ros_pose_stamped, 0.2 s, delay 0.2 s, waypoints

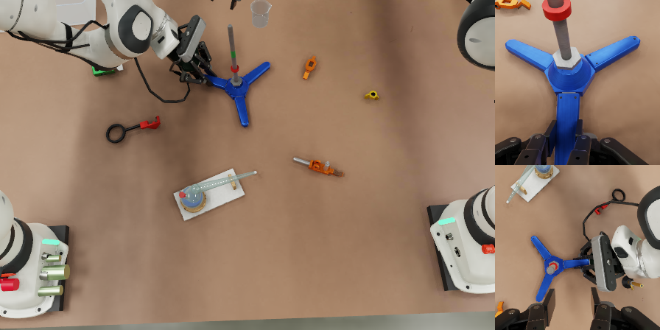R 483 24 317, -16 24 -96, 46 88 14, 45. L 468 83 17, -23 -55 -81, -93 38 1, 26. Camera -185 -6 1067, 34 0 -94, -5 -100 -2
right_pose: {position: {x: 0.4829, y: 0.0236, z: 0.3169}, orientation: {x: -0.228, y: -0.963, z: -0.100, w: 0.105}}
right_gripper: {position: 0.0447}
left_pose: {position: {x: 0.4682, y: 0.0830, z: 0.0169}, orientation: {x: 0.531, y: -0.788, z: 0.171, w: 0.259}}
left_gripper: {position: 0.0264}

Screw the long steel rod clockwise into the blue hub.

right_pose: {position: {x: 0.4677, y: 0.0199, z: 0.3166}, orientation: {x: -0.044, y: -0.995, z: -0.074, w: 0.053}}
right_gripper: {position: 0.0445}
left_pose: {position: {x: 0.4686, y: 0.0829, z: 0.0171}, orientation: {x: 0.533, y: -0.787, z: 0.173, w: 0.258}}
left_gripper: {position: 0.0003}
